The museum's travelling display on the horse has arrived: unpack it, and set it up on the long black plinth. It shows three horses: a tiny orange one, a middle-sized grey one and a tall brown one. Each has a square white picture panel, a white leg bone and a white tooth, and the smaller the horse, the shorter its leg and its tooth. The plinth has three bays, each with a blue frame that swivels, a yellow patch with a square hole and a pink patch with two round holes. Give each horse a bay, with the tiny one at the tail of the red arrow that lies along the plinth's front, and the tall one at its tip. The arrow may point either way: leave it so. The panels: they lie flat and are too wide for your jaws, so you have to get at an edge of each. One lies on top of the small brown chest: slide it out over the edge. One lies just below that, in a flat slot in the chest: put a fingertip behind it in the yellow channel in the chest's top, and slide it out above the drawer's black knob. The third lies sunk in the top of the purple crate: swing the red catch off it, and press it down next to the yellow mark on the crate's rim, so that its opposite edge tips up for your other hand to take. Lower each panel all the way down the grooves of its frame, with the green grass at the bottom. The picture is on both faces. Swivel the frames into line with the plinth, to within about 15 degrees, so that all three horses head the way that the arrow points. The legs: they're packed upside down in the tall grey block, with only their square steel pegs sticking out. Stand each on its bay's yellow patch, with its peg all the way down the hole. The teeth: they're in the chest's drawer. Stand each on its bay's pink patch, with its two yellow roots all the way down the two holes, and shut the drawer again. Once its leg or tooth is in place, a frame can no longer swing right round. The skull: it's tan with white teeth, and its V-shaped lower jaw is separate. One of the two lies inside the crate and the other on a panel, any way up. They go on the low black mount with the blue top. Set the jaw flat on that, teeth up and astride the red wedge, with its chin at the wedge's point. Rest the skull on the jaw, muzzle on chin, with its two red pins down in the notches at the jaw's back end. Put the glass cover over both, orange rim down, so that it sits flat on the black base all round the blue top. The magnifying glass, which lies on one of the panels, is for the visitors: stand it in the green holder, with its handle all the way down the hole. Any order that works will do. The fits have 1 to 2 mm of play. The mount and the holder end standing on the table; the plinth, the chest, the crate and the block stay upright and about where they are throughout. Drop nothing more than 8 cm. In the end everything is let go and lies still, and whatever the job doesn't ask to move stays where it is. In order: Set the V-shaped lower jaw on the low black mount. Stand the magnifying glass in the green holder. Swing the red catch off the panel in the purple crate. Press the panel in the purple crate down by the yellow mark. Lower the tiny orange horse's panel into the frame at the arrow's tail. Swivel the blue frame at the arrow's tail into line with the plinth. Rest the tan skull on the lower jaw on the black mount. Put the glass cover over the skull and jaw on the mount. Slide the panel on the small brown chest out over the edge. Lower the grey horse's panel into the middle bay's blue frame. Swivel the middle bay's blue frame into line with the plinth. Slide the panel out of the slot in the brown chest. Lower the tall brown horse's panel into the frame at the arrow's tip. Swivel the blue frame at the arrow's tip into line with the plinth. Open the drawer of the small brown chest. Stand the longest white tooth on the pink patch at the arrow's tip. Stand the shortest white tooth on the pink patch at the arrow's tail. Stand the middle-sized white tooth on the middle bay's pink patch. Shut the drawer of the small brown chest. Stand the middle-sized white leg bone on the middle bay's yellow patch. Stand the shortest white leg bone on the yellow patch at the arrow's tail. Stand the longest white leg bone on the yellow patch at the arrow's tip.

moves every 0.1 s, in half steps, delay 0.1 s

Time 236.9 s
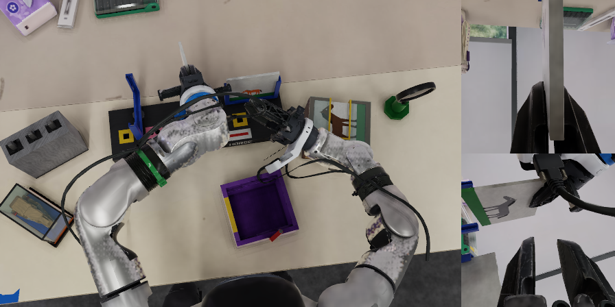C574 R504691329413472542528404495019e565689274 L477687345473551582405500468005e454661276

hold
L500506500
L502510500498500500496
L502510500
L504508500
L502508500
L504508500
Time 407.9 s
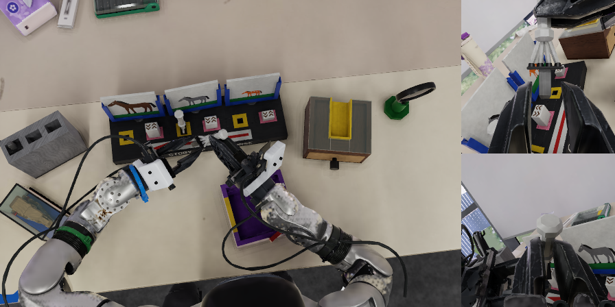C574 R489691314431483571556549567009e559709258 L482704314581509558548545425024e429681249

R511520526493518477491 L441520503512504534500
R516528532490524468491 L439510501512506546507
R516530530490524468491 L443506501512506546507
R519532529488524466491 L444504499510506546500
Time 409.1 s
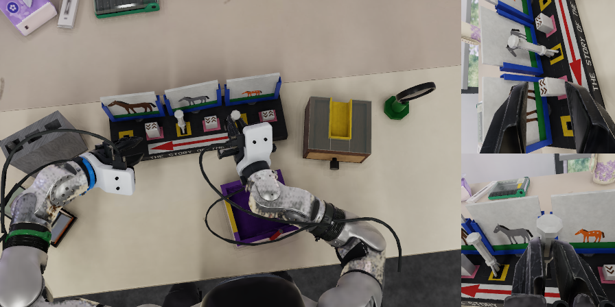C574 R498705328467526591594515530009e555703269 L455708314563555555495573432030e426670246

R528556554492524467491 L440500499504500545500
R525548545495518473491 L454498500504500533500
R517534528498510486491 L452498500504500535500
R508526513501504494491 L446496499505502539500
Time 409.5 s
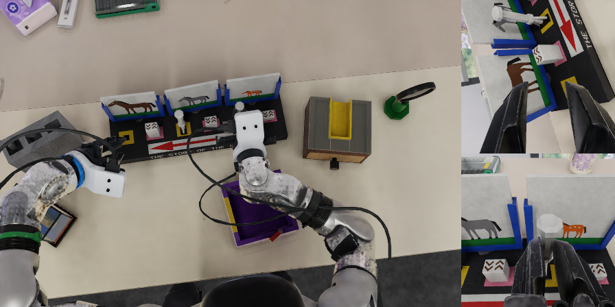C574 R501713335483535592598500518009e551702272 L447708313550567555477572434030e425666244

R501512508 L434494498504500547500
R500504504 L432494498504500549500
L432492496504500551500
L432492496506500551500
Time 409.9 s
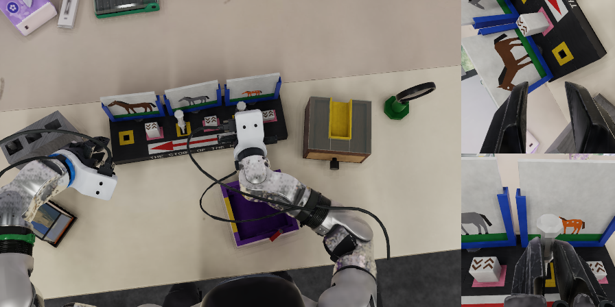C574 R502716336484535592598498517009e550702272 L438707313533576556457565437030e425663243

L432490496506500549500
L432490496504500549500
L432486496506502549500
L428484493506500549500
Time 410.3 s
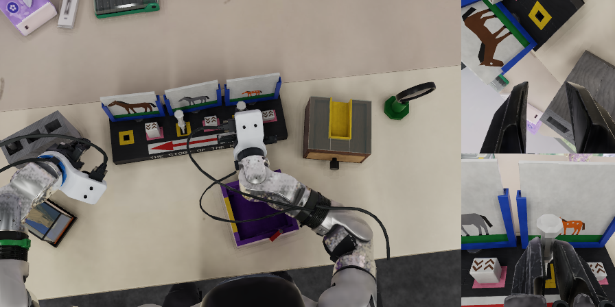C574 R502715336485534593598498517009e550702272 L428706312512581558440552440030e425661241

L429482491506500549500
L430480493506500549500
L429478491506502551500
L429476491506502551500
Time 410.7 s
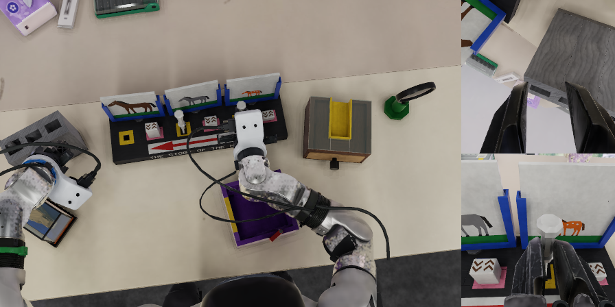C574 R502715336485534593599498517009e550702272 L417704310490580560426535442030e425659238

L433476488504502547500
L441480489503500541500
L447484487502500534500
L463490491501498522500
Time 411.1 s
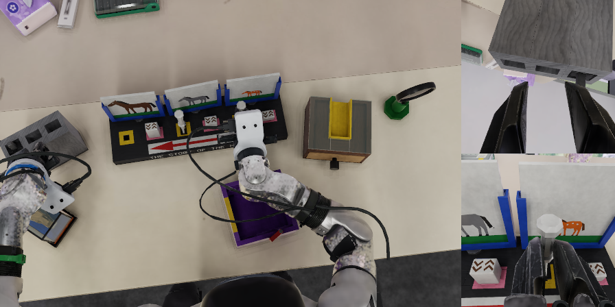C574 R502715336485534593599498517009e550702272 L408700309473573562418517445030e425657236

L467492490502498518500
L469492490502498516500
L467492488502498518500
L471492488502498516500
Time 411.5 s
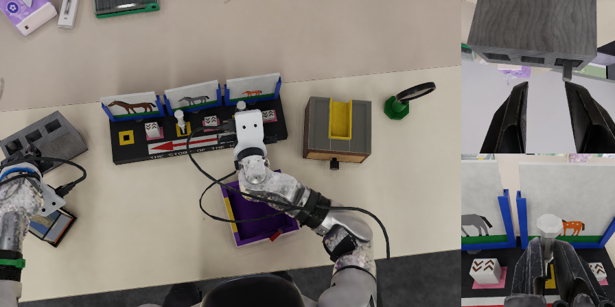C574 R502715336485534593599498517009e550702272 L404699308466570563417509446030e425656234

L471492488500498516500
L473492491500500516500
L473492491500500516500
L477494491501498512500
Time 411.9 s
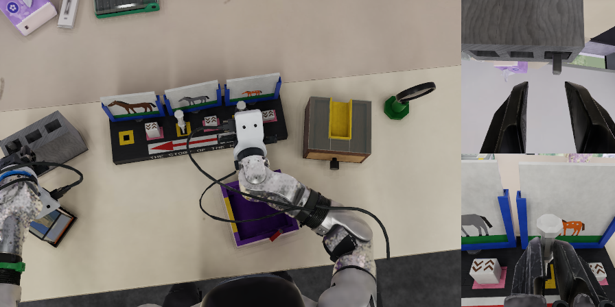C574 R502715336485534593599498517009e550702272 L402698307462566564415503447030e425656233

L483496494501496506500
L485496494
L485498494
L487498492
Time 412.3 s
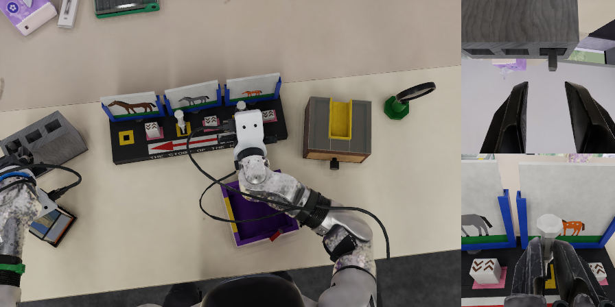C574 R502715336485534593599498517009e550702272 L401698307461565565415501447030e425656233

L487498494
L489498495
L492498497
L494500497
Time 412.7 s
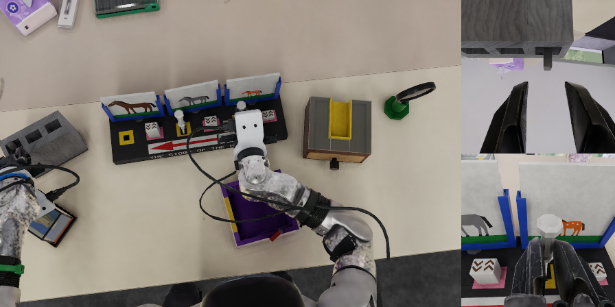C574 R502715336485534593599498517009e550702272 L400698306459565564416501446030e425655233

hold
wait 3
R500504500
R500508502498500502491
R500510502
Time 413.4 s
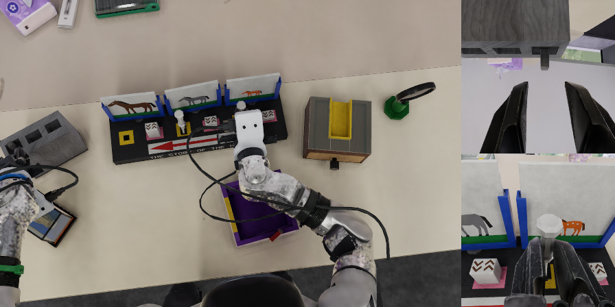C574 R502716337485534593599498517009e550702272 L399698306459565564416500446030e425655233

R500510500
R500508500
R500508500
R500510500
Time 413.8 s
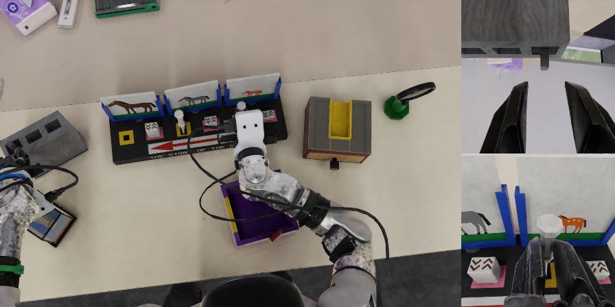C574 R502717337484535592599499517009e550703272 L399698306459565564416500446030e425655233

R498510498
R498514498
R498518498
R500520498
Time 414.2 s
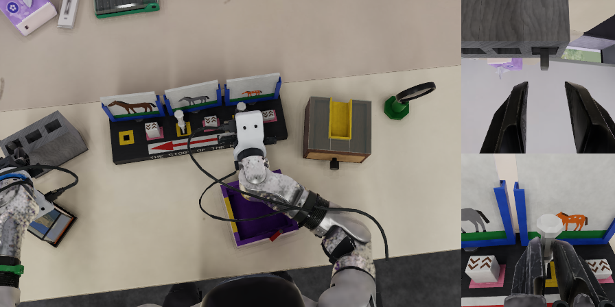C574 R502718337485534593599500517009e549703271 L399698306459565564416500446030e425655233

R500520498
R498520498
R498520498
R498516498
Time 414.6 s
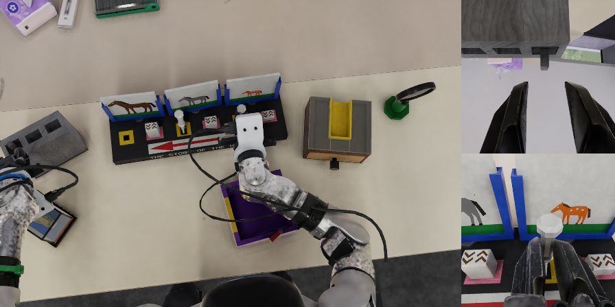C574 R502721337485535593599499517009e549704271 L399698306459565564416500446030e425655233

R498510498
R498506498
R498504498
R498504498
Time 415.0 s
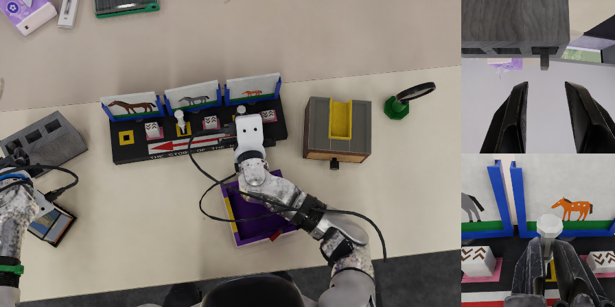C574 R502722337485534593599499517009e549705270 L399698306459565564416500446030e425655233

R498504498
R498504498
R498504498
R498504498
R498504498
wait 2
R500504500498500498518
R500502500498500498518
R502500500500500500514
R502492502
R501492504
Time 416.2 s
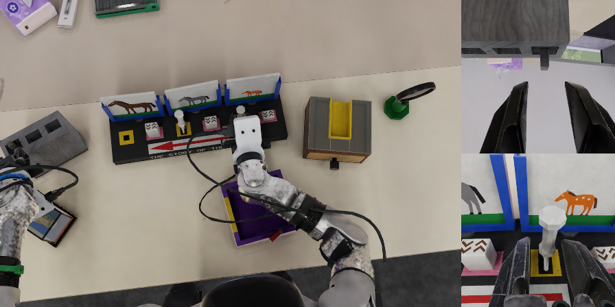C574 R501724336484536592598498518026e549705270 L399698306459565564416500446030e425655233

R501492504
R502494502
R503490490 L492510513
R504488480 L487520523
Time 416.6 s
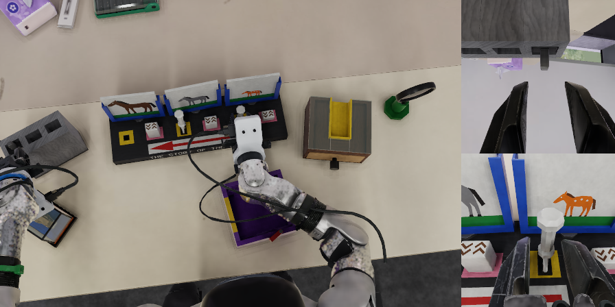C574 R501723336484535592598499517026e549705270 L399698306459565564416500446030e425656233

R505490474 L483526526500502502500
R503496478 L486520518
R500498486 L488516515
R499502494 L490512513
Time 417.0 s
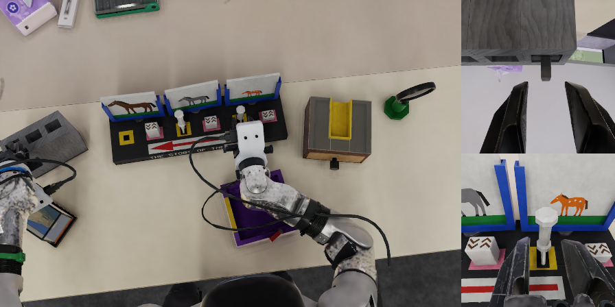C574 R502721333484534593598499517026e551705269 L397701310459564564416500446030e425659237

R500504496 L493512511
R500506498 L493510511
R500506498 L495510511
R500506498 L496512514
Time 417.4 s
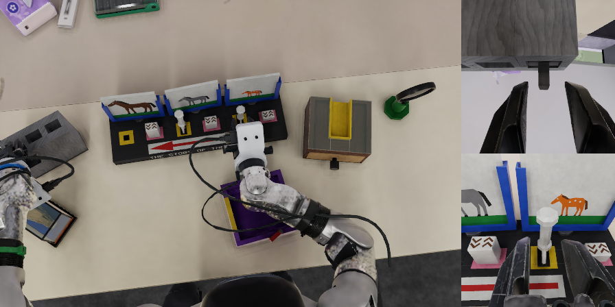C574 R502721333484534593598499517026e551705269 L395704312458564564416500446030e425661239

R500506498 L497508512
R500504498 L501504508
L501498504
L505498505500502500470
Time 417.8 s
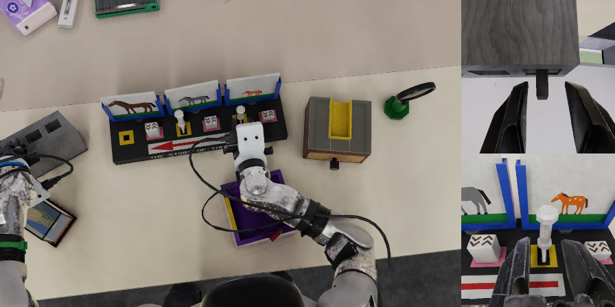C574 R502721333484535592598499517026e551705269 L394705313458564564416499446030e425662241

L505498505500502498470
L503498504500502500483
L502498502500500500492
L502498502500500500492
